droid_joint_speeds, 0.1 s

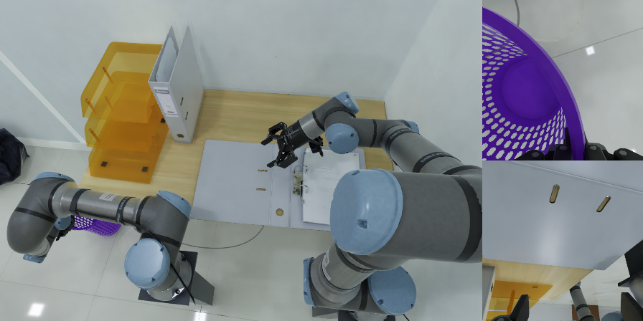R joints 90 -85 122 -109 -43 -295, 389 20 153, -21 73 -65, -96 -28 1, 87. L joints -6 -182 -57 -32 85 193, 235 1004 -445, 9 -3 -100, -94 33 -9, 8. Camera -112 5 992, 49 10 -87, 10 -99 -5

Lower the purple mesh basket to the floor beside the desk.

[0.00, 0.00, 0.00, 0.00, 0.00, 0.00, 0.00, 0.00, 0.01, -0.01, 0.00, 0.00, 0.00, 1.00]
